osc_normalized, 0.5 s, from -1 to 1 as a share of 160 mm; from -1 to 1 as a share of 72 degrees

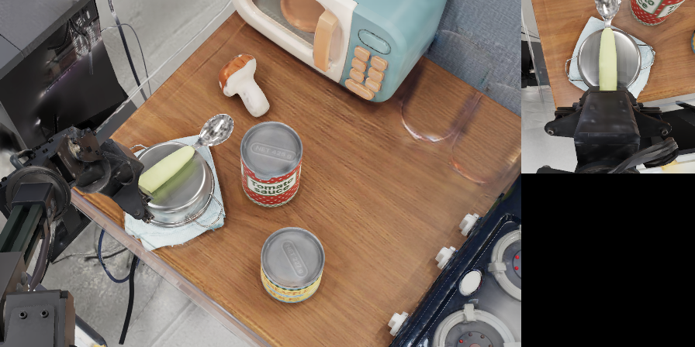R 211 152 63, 34 -4 -94, -14 -99 -1, 20. Camera 39 -178 852, 32 28 -91, 65 -76 0

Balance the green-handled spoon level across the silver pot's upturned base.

[0.006, 0.006, 0.022, 0.000, 0.000, 0.000, 0.84]
